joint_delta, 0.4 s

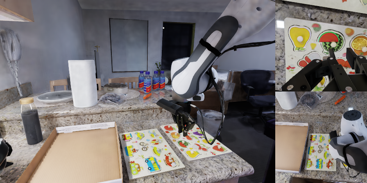R joints 6 -3 -8 -149 -11 145 100, 429 -28 65, -1 -11 -99, 100 -4 0, 27. Camera 10 421 413, 87 -43 -25, -44 -90 0

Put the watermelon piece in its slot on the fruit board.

R543397496543527356165501
